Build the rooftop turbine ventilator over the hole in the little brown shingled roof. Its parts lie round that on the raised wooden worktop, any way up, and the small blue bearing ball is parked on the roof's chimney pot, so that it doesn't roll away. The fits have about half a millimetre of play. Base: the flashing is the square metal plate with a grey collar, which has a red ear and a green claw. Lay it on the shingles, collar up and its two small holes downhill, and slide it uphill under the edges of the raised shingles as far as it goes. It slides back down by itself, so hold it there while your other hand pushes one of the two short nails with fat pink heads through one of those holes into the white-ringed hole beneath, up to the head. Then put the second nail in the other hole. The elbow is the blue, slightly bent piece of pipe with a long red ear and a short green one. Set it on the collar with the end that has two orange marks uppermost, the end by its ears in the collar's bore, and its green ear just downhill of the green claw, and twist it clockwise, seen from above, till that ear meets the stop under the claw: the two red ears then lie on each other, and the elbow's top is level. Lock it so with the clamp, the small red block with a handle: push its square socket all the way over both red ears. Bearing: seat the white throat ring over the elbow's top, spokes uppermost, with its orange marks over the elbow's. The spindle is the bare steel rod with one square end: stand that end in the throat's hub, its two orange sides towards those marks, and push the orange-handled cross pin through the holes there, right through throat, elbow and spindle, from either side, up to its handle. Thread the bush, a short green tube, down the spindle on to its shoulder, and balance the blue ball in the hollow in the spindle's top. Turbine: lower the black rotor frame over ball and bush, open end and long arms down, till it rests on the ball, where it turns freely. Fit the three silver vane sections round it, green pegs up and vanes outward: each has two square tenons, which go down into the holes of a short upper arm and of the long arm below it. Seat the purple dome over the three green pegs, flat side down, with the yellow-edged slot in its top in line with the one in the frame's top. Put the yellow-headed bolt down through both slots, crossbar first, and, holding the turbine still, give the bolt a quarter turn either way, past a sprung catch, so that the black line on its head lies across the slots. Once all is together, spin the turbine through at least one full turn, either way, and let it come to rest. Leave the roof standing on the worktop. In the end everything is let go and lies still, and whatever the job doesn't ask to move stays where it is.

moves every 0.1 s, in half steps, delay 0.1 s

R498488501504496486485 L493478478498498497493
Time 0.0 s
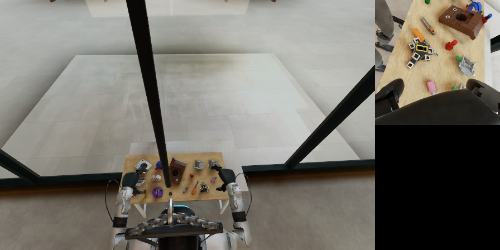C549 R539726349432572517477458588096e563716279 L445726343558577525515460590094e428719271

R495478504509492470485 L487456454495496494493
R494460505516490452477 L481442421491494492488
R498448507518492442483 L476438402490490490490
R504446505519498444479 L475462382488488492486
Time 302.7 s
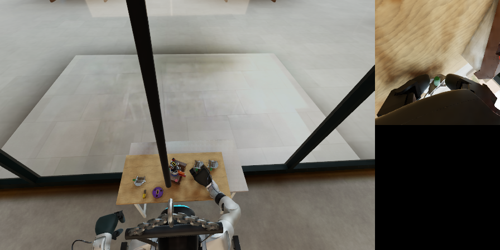C549 R517741368468565569419444516024e552708304 L428724289531595511500488599021e444713231

hold
hold
R498502501497500500478
R498502501497500500478
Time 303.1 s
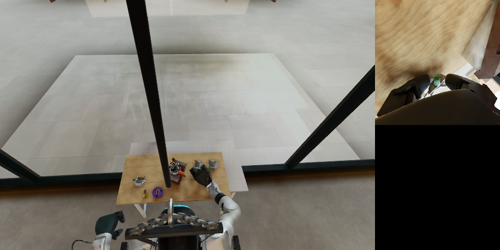C549 R517741368469565569419444516020e552708304 L428724289531595511500488599021e444713231

R497500500500498500487
R498498501501498502495
R498498501501500502495
R498498501501500502495
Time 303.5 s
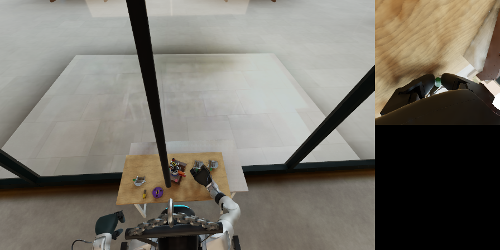C549 R517742368468566568419444516008e552708304 L428724289531595511500488599021e444713231

hold
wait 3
R500484500
R503472500
R492442493496502508495
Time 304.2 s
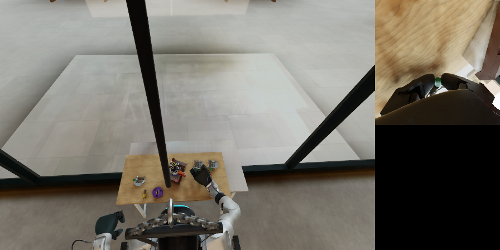C549 R517740368468566568419444516008e554707304 L428724289531595511500488599021e444713231

R481420489490504516495
R466412473479506525495
R456414461471506528495
R455420444464504526495
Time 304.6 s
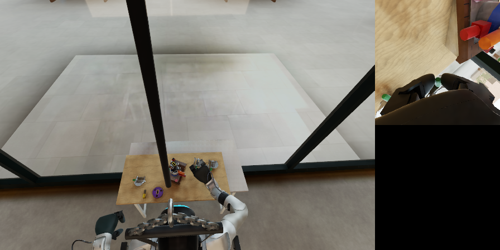C549 R514728364464570562425439526008e560701302 L428724289530595511500488599021e444713231

R449420433460500524495
R445424411451492519495
R442428395446486512495
R444442384440478504495
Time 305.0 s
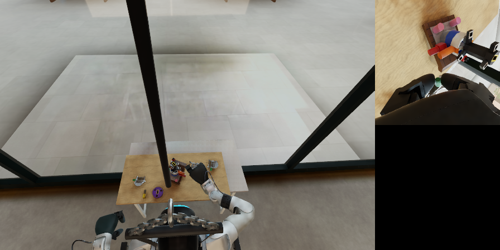C549 R506717353456579543431440541008e564695301 L428724289530595511500488599021e444713231

R447454381436474497495
R453464405434472491495e489480519
R456468428434472488495e475488533
R448460473436476497495
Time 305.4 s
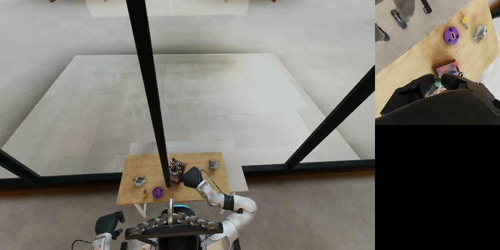C549 R497709334455589503423460549008e563689303 L428724289530595511500488599021e444713231

R438450506440478504495
R436448528442482510495
R435450531444482513495
R440456524453484514495
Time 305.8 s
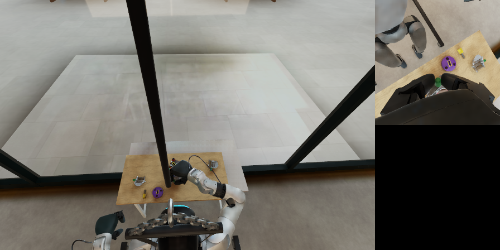C549 R485700333456583465416476548008e553687312 L428724289530595511500488599021e444713231

R446460519459486512495
R455466508470486511495
R461470503476488509495
R477480500487492506495
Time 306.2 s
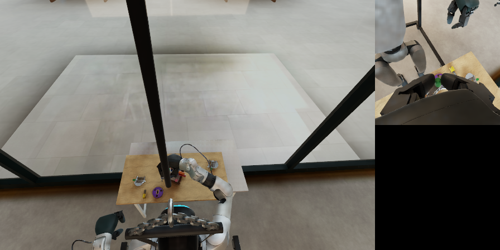C549 R475694336456569443413482545008e542686318 L428724289530595511500488599021e444713231

R491486502494496505495
R501490502
R500492497
R502494499
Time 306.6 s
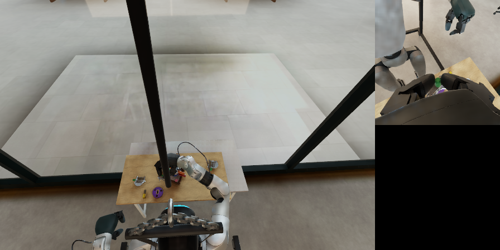C549 R473693336456565438412483544008e539685319 L428724289530595511500488599021e444713231

R502494499
R500496500
hold
hold
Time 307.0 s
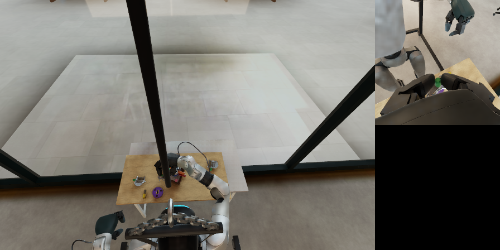C549 R473692336456565438412482544008e539685319 L428724289530595511500488599021e444713231

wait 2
R504506515498516491495
R507510528495530484495
R514522540485548484495
R521532549478560489495
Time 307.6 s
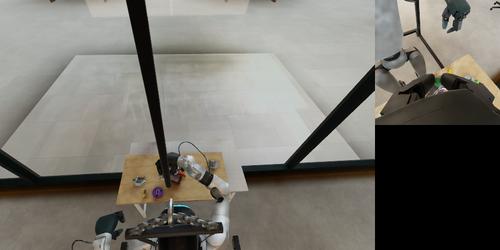C549 R474693338452565441416487553008e539685319 L428724289530595511500488599021e444713231

R527534550470566498495
R532534546467566506495
R527526537470556511495
R524522530475546510495
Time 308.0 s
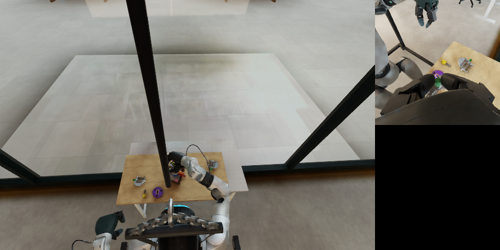C549 R479700347430554453445501584008e539687318 L428724289530595511500488599021e444713231

R516516523485528507495
R512514518492518503495
R506508511497508500495
R501504504
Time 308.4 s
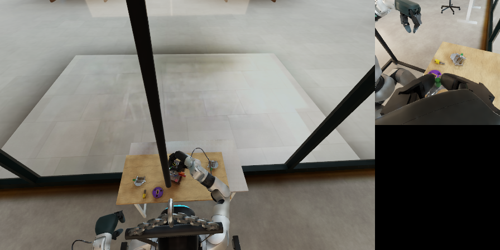C549 R481702350423549460457506590008e540690318 L428724289530595511500488599022e444713231

hold
hold
hold
hold
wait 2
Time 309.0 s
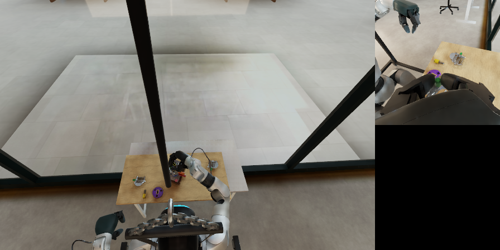C549 R481702350422549460457507590008e540690318 L428724289530595511500488599022e444713231

hold
hold
hold
R504502505
R506502511500500503495
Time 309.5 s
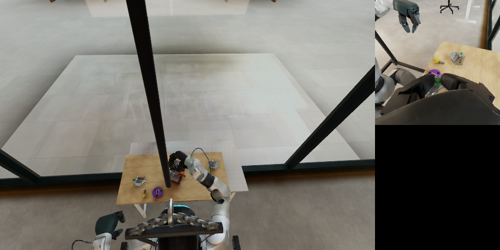C549 R481702350423549460457507590008e540690318 L428724289530595511500488599022e444713231

R507500515
R508500517
R509502518501502502495
R509502518
